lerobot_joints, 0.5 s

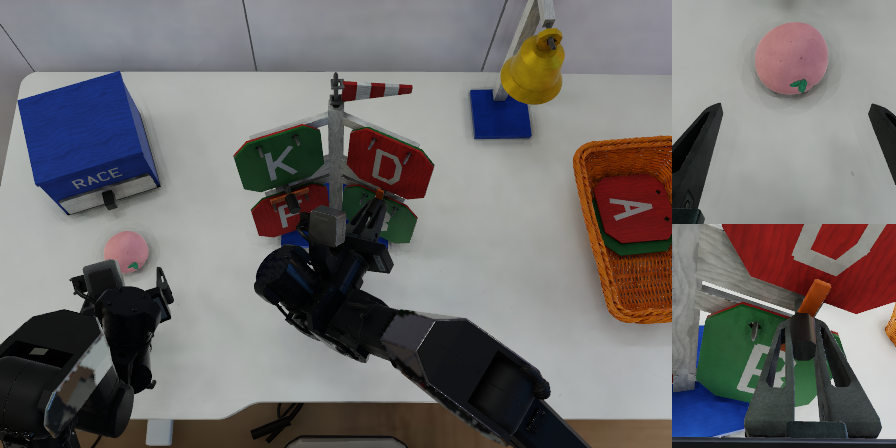R joints 55 141 -88 -7 -78 22, 406 -34 154, 89 -45 -12, -37 -84 39, 15. L joints -14 115 -6 -70 25 -20, 324 327 72, 78 26 -58, 31 -95 0, 95. Camera 39 25 1035, 36 0 -93, -1 -100 0
{"right_j1.pos": 55.4, "right_j2.pos": 141.3, "right_j3.pos": -88.2, "right_j4.pos": -7.2, "right_j5.pos": -78.2, "right_j6.pos": 22.3, "right_grip.pos": 15, "left_j1.pos": -13.5, "left_j2.pos": 115.1, "left_j3.pos": -5.5, "left_j4.pos": -70.0, "left_j5.pos": 25.2, "left_j6.pos": -20.5, "left_grip.pos": 99}

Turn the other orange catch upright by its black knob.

{"right_j1.pos": 55.4, "right_j2.pos": 141.5, "right_j3.pos": -89.2, "right_j4.pos": -5.7, "right_j5.pos": -78.0, "right_j6.pos": 22.8, "right_grip.pos": 35, "left_j1.pos": -13.5, "left_j2.pos": 115.1, "left_j3.pos": -5.5, "left_j4.pos": -70.0, "left_j5.pos": 25.2, "left_j6.pos": -20.5, "left_grip.pos": 100}
